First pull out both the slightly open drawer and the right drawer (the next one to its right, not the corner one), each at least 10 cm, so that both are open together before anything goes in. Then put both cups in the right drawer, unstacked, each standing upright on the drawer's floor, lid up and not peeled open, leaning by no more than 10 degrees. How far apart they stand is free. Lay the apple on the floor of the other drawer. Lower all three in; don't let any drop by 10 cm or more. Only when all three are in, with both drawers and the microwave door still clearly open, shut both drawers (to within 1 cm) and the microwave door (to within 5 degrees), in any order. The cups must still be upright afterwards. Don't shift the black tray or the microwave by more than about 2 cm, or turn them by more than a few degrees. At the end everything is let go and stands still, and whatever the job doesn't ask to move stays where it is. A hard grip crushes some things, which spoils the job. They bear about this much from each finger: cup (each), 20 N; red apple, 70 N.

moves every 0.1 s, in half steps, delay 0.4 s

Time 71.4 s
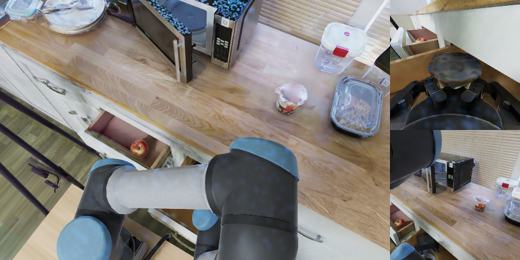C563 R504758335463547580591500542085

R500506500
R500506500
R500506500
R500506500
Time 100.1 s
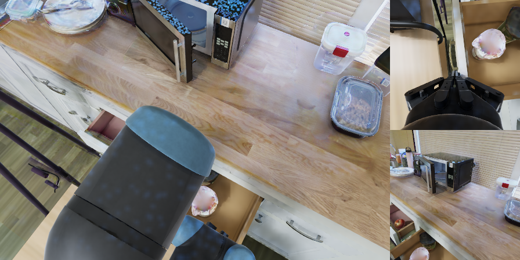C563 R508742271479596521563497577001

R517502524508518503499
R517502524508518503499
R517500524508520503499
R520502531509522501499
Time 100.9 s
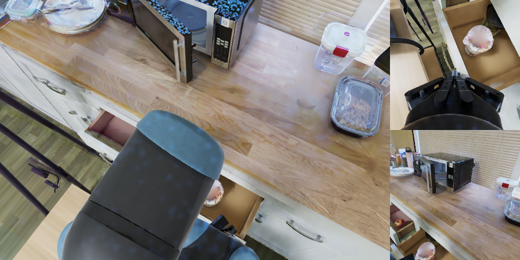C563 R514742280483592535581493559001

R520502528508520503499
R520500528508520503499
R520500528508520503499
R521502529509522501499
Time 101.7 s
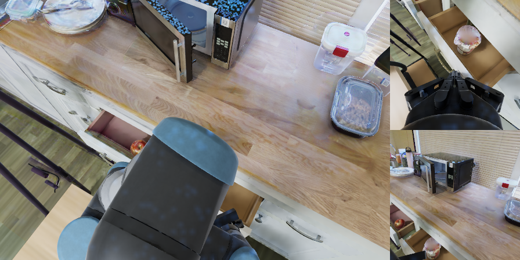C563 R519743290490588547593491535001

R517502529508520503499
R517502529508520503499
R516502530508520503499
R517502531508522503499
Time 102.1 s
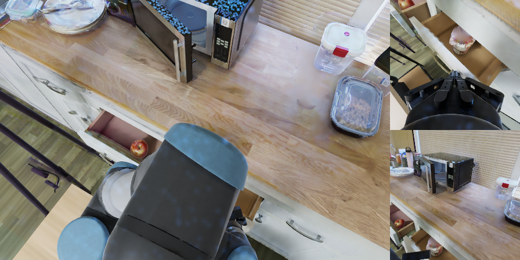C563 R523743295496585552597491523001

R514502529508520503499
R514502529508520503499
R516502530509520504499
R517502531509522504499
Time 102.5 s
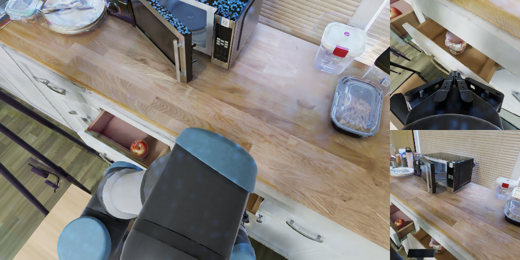C563 R526743300501583556599492509001

R514502529509520504499
R513502526506518502499
R512502525506516502499
R511502522506514502499
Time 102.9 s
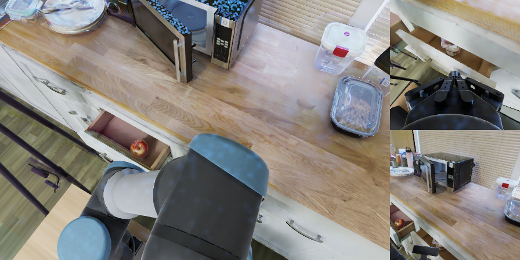C563 R529744305507580560600494496001

R508502520506514502499
R507502517506512502499
R507500517506512502499
R504500515503508502499
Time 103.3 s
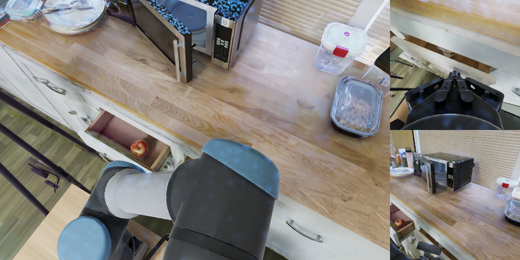C563 R531744309513578562599495485001

R505500513503508502499
R504502512502506501499
R505502513504506501499
R504502512503506499499
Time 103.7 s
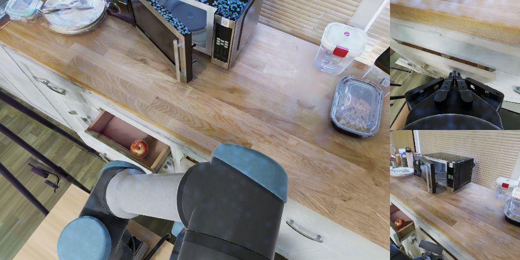C563 R532744311517576563597497478001

R505502511503506502499
R503502509
R503500509502504501499
R503500509
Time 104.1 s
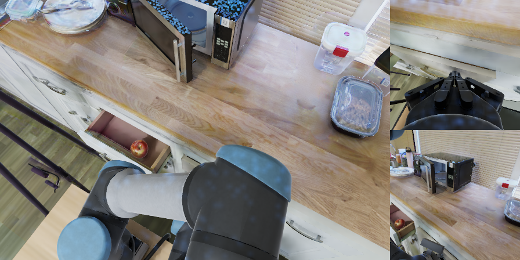C563 R533744313519575563596497474001

R504500508503504499499
R502502508503504502499
R503502507
R503502507502504501499
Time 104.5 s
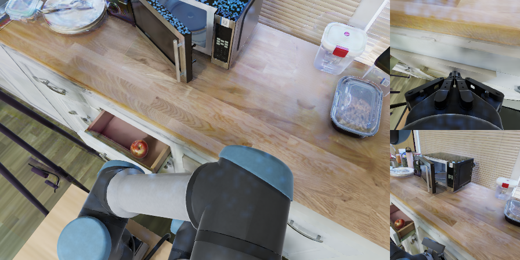C563 R534744314521575563596498471001

R504500508
R504500508503504499499
R504500508
R503500507502504501499
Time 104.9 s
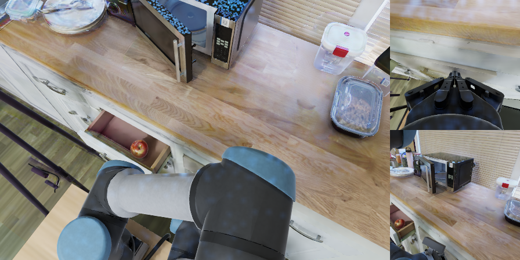C563 R534744315522574564595499469001

R503500507502504501499
R503502507
R501502506
hold
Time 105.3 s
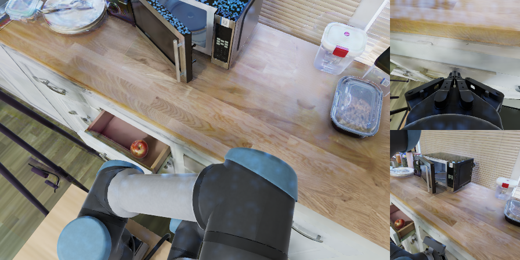C563 R535744316523573564594499467001

hold
hold
R499496497498504503499
R495482487492510509499
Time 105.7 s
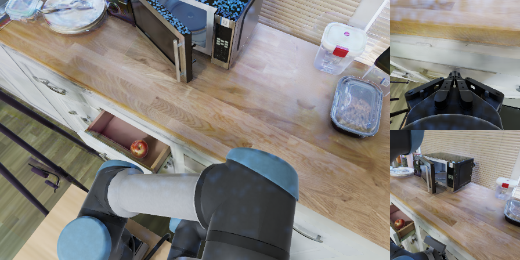C563 R535744317524573564594500465001

R486462471481520516499
R473444455472528522499
R459432443467538523499
R447428436464544521499
R439430436463546518499
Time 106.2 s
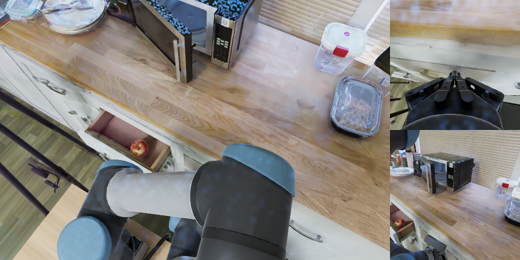C563 R534742314524577559592503460001

R439440441468544514499
R448454449474536509499
R462472467485524504499
R481486485492510502499
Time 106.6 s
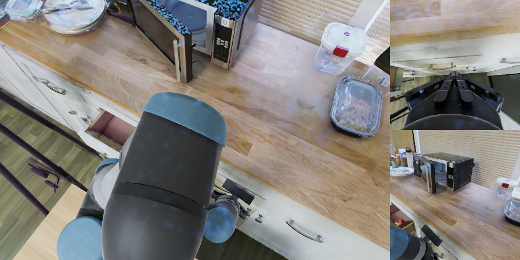C563 R526730304524591535578503438001

R494496498
hold
hold
hold
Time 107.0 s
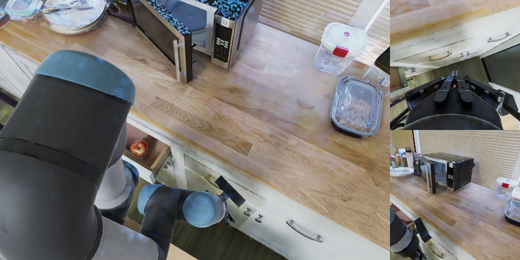C563 R519723297525595519566498425001

R502498504
R507494515498498499499
R513488533498494496499
R520480555497492493499
R523470579500488490499
R523462604499486487499
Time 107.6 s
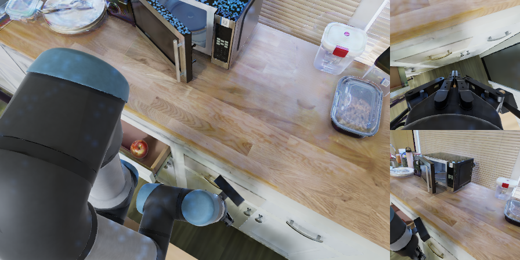C563 R519723298525595519566498425001

R517454626500484486499
R509448649502484482499
R492440670507482483499
R474432689510480482499
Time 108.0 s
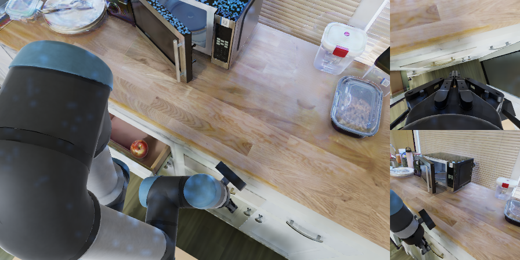C563 R522719310528594520571494430001

R449424701514480483499
R425418708519480484499
R397414706522480486499
R374410700524478490499
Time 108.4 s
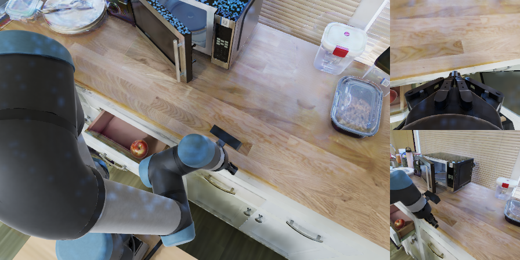C563 R521708339535590526577488438001

R353410685525478493499
R340410669527480497499
R334414646526482498499
R337420621524484500499
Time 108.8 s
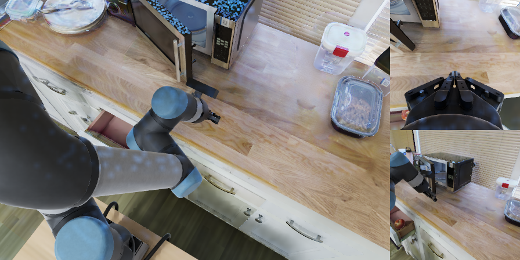C563 R505693376539582542584488447001

R348430597522484500499
R370440573518488502499
R399456552514490505499
R436472529508494503499
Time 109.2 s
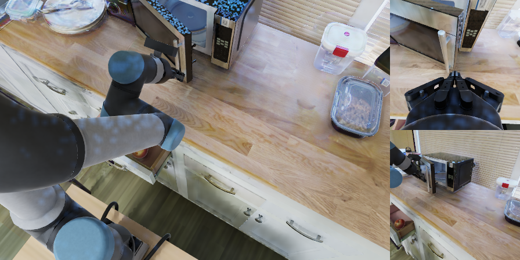C563 R475678404534574559589494456001

R472486512
R493494503
R502498501
hold
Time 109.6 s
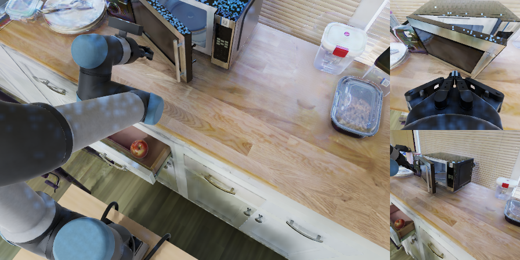C563 R456670414528569567592500462001

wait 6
R509500508
R519500515
R520500516
R520502516
R522502518
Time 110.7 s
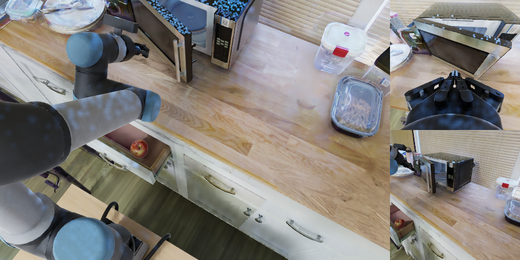C563 R455669415528568568592500462001

R520504516
R520504516
R520504516
R519504515
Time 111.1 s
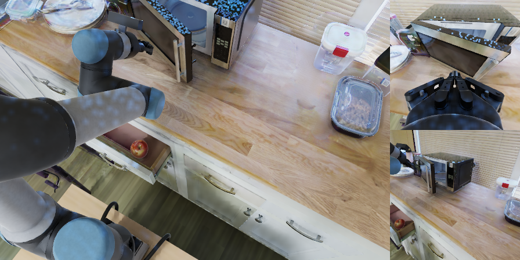C563 R459668418528568568592500462001

R519504515
R522506518
R520506516
R521506515
